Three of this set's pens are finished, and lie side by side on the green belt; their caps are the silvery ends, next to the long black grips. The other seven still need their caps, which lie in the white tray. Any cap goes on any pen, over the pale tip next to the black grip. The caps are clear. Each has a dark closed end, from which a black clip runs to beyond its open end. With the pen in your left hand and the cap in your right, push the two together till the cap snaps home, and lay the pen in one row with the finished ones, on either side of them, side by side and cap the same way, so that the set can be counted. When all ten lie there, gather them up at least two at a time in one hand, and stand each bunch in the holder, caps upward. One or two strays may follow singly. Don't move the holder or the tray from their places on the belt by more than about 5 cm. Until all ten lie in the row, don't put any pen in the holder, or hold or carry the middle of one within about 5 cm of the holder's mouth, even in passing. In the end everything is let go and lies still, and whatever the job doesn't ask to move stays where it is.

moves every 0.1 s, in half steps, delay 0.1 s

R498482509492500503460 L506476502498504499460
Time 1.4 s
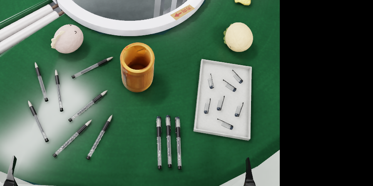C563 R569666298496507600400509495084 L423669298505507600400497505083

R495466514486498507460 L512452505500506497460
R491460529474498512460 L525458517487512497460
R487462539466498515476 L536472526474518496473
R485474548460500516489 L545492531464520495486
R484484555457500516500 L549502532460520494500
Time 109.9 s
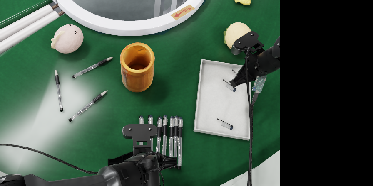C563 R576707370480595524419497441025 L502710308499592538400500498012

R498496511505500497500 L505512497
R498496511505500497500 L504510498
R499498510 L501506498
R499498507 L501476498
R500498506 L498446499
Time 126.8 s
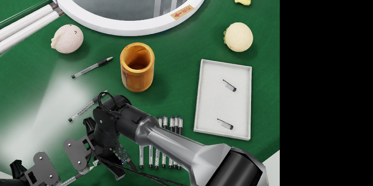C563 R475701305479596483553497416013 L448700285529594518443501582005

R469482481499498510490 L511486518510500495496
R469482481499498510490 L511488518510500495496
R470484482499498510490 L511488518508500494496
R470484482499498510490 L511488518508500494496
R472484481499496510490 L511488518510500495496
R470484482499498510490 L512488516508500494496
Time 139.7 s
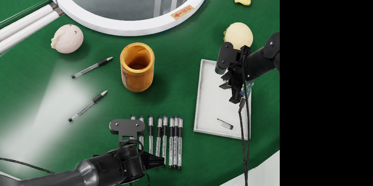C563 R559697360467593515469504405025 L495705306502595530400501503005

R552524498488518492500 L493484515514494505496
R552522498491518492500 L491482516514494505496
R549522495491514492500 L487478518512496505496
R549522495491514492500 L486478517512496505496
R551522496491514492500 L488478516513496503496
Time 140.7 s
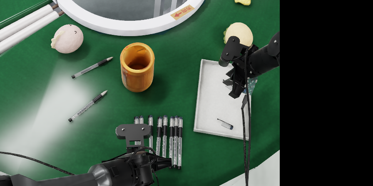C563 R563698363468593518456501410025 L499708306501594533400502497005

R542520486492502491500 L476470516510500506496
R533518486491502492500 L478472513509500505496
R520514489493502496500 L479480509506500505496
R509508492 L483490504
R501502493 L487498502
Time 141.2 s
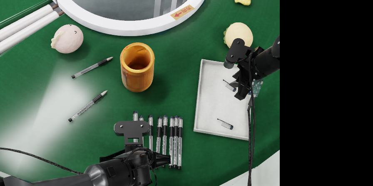C563 R568700362472595516454502411025 L498705308501593537400502498005

R498500496 L492502501
R498502496 L497502500
hold
hold
hold
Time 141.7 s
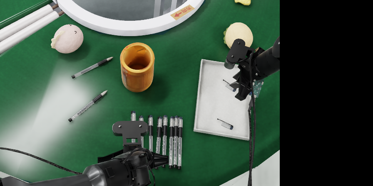C563 R568700362472595515454501411025 L497705308499593538400500498005

R500506503500506500500 L500510500
R503514505500512500500 L500518500
R505524510500524500500 L502528501
R507532514502530501500 L504534501
R507530517503530500500 L506534500
R506526518503526500500 L504532498
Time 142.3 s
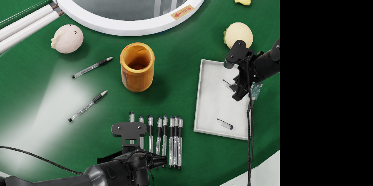C563 R569704362473595517444499417025 L496707308499592538400500497005

R501514514503516500500 L504526498
R499508510503508500500 L503522500
R498502506 L503516500498502499514
R498502506 L504514498498502499506
R498502506 L504512498
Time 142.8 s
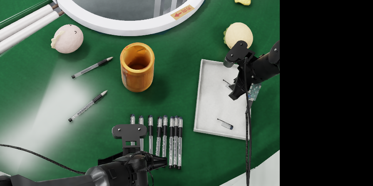C563 R570706363474595519436498423025 L496710308500592538400501497011

R498502506 L504512498
R498500506 L501512498
R497500503 L501510498
L501506498
L501476498
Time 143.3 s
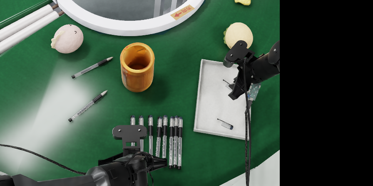C563 R570706364475595520436499423025 L496711308500593538400501498011

L500446500
L491434513497504503500
L485428527495508506500
L472446547491516508510
L462460559486522509510
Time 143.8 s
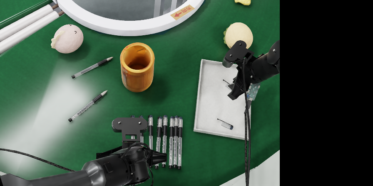C563 R569706364475595520436500423025 L495704310498593536400498501013

L459472565486528507505
L461478567485530505500
L463484566486530504500
L466488566487530502500
L468492565487532499500
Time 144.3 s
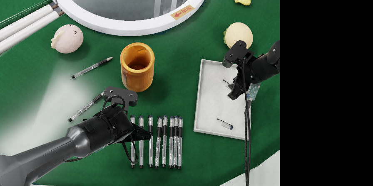C563 R569706364475595520436500423025 L485701324498596527402492520020

L469492566488532495500
L469490566490532494500
L471488567491532492500
L472486566495534490500
L473484564496534489500
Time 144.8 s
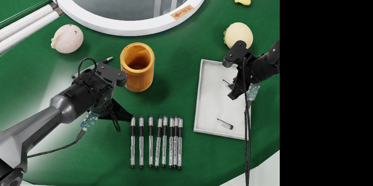C563 R569706364475595520436500423025 L476701338501598518409494541020

L476482564499534486500
L479482564500532484500
L479480564502532483500
L482478564504532483500
L482476564509532481500
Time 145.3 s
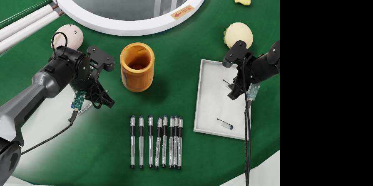C563 R569706364475595520436500423025 L467702351509599513421500561020

L485474563510532479500
L485472563513530479500
L485470563514530481500
L486468562517530480500
L489466562518528479500
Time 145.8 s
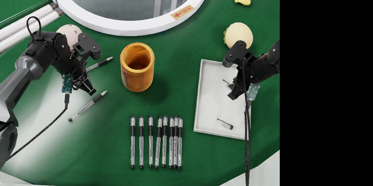C563 R569706364475595520436500423025 L460704363519597513436503577020

L494464556517524480500
L499462550519520482500
L506466539516516482500
L509468532514512483500
L514474523513506485500
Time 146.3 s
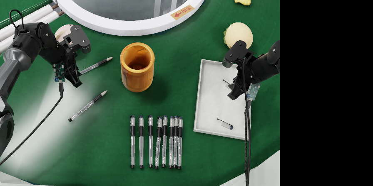C563 R569706364475595520436500423025 L454705371526596514449501586020

L520478517510502485500
L522478517510500485500
L522478514509498487500
L521480513509496487500
L521480513509496487500
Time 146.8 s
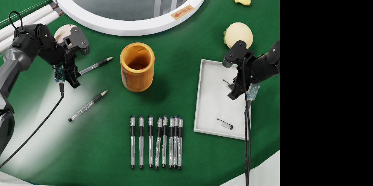C563 R569706364475595520436500423025 L454708372527595514452500588020

L521482513509496487500
L521480513509496487500
L521476513509496487500
L521470513509496487500
L522466514509498487500
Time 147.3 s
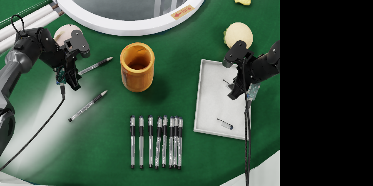C563 R569706364475595520436500423025 L454711372527595515452500588020

L522464514509498487500
L522464514507496485500
L522462514507496485500
L518464513508496488500
L511468512509498492500
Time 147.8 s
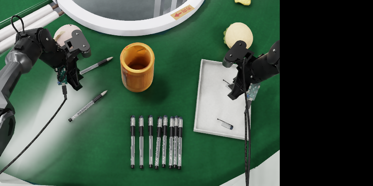C563 R569706364475595520436500423025 L455710372530594515452502587020

L506474511507500495500
L502482507
L500492503
hold
hold
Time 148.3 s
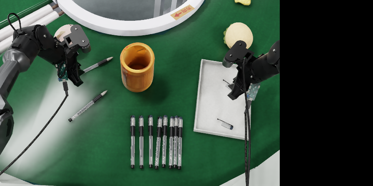C563 R569706364475595520436500423025 L456707374533593519451500587020

hold
hold
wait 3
R500508500 L500510500
R500516500 L500518500
R500520500 L497522500
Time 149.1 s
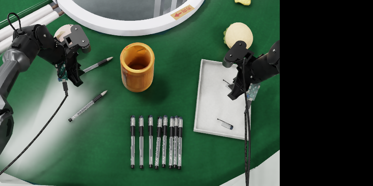C563 R569707364475595520436500423025 L456707374533593518451500587020

R499518502 L497522500
R499518502 L498528499
R499518502 L498532499
R497518500 L498536499
R497516500 L497536497
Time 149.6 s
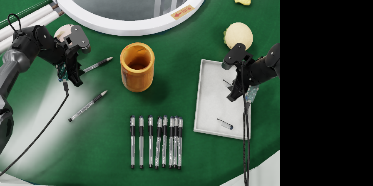C563 R570710364476595520435500424025 L457707374533592519452499588020

R497514500 L498536496
R497510500 L498530496
R497508500 L498526496
R497506500 L498526496
R497504500 L498524496
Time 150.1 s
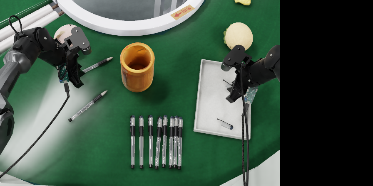C563 R570711364476595520435500424025 L457709374533592519452499588020

L498524496
L498520496
L498512499
L500506500
hold
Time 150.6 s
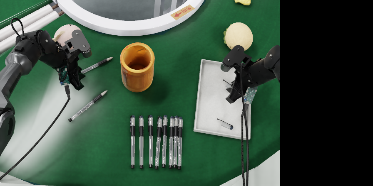C563 R570712364475595520436500423025 L456712374533593518451500587020

hold
hold
R500500500500500500475 L500500500500498500480
R500500500500500500475 L500500500500498500480
R500500500500500500488 L500500500500498500493
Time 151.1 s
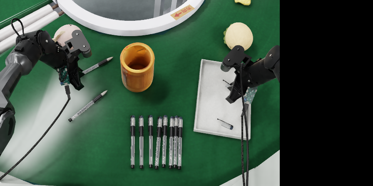C563 R570712364475595520436500423012 L456712374533593518451500587006

R500500500500500500488
R500500500500500500488
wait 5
R500478500 L498476499
R498454499 L500454497
R486444488500496500490 L498444485
